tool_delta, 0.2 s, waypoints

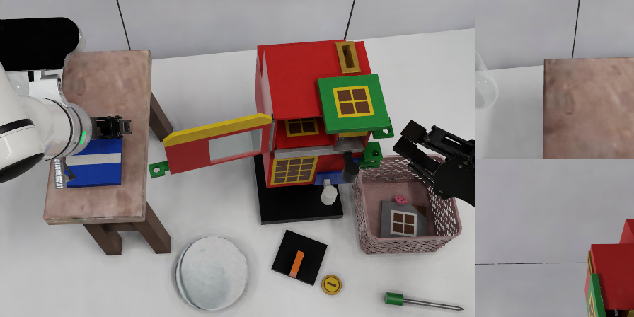R 189 527 298, -77 1 64, 1 100 0, 29. L -185 622 372, -2 85 52, 100 -1 6, 23. Camera 834, 0 88 47, 100 0 0

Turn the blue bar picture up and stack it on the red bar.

R500500500500500499501 L452495470501502501501
